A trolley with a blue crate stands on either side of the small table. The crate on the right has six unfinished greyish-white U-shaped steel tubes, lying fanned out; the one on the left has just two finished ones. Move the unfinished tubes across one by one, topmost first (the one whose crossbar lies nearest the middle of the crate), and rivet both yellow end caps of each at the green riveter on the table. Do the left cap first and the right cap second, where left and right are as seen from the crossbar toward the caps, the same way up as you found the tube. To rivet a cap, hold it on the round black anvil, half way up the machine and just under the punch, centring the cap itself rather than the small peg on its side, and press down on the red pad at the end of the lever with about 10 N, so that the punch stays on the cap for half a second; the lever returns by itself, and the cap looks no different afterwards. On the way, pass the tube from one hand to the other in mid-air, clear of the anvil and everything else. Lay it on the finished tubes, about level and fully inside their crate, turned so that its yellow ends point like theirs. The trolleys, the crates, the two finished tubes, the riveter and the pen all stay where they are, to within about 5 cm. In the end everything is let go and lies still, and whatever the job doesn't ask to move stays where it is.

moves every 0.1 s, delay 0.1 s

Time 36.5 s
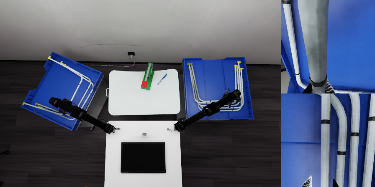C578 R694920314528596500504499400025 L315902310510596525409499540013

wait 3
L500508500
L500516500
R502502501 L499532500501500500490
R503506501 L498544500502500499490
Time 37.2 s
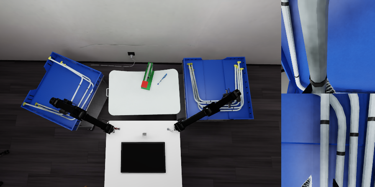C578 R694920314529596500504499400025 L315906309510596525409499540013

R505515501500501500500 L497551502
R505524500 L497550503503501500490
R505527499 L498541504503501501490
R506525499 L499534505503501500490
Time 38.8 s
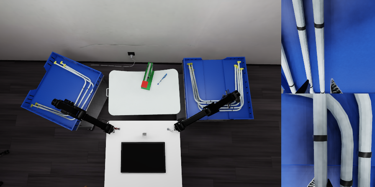C578 R700932314530595499502498400013 L315911311509595530409496542025

R496477493 L531469494497499497500
R495464487 L528478495497499497500
R496451481 L521486495497499498500
R498445480502499498490 L516491495497499498500
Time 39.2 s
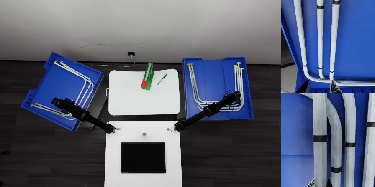C578 R697925309527596497502496400013 L323898311509595530409496542025

R498453484503499499490 L510497496497499498500
R497461488 L507501496497498498500
R496473493 L506503496497498498500
R496479496 L505503496497499498500
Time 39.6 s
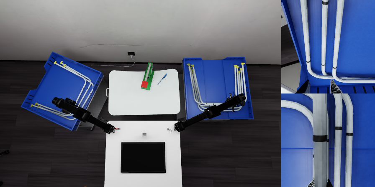C578 R698910302529596497502496400013 L325895311510595530409496542025

R497486501503499500490 L504503496497499499500
R498490503503499500490 L504503496497499499500
R500492504503499499490 L503502497
R500493505503500499490 L502501498
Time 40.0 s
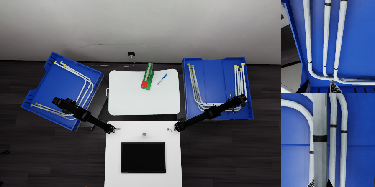C578 R697908301528596497502496400013 L326896310510595529409497542025

R501492505503500499490 L501500499
R502491505503500499490
R501493505503500499490
R499496503
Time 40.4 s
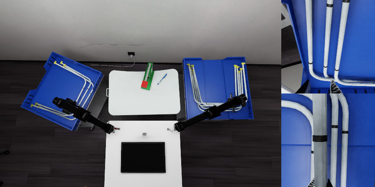C578 R697906301528596498503497400013 L327896310511595528409498541025

hold
hold
hold
R496500500 L507498501501501500500
R493499500500498500490 L514495501501503500500
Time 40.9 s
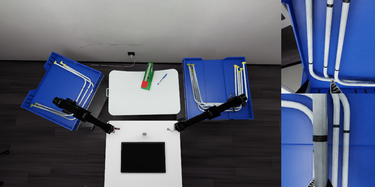C578 R696906302528596499502498400013 L327896310511596528409498541025

R485497500500497500490 L527490504503506501500
R480495500501495500490 L536487505504509502500
R468493500501493500490 L549483508505512503500
R459492501501491500490 L556480509506514504500
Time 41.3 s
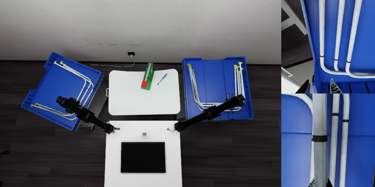C578 R689905300527596500506499400013 L338892311511595529412496548025

R447490500500489500490 L561478510507515504500
R440490500500488500490 L562478509507515503500
R433490500501487500490 L563479509507515503500
R432491500501486501490 L563479509506514503500
